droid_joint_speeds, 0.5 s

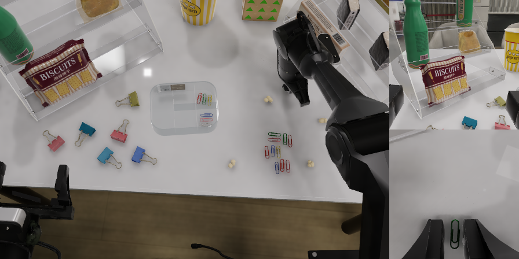R joints 16 131 -104 -14 62 99, 454 -200 14, 8 -19 -98, -96 -29 -2, 14. L joints -3 3 0 -1 7 0, 180 289 178, 100 -1 -3, -1 -100 -6, 90. Camera 7 6 850, 36 1 -93, 4 -100 0

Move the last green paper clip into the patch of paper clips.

[0.00, -0.01, 0.01, -0.01, -0.01, -0.01, 1.00, 0.00, 0.00, 0.00, 0.00, 0.00, 0.00, 0.00]
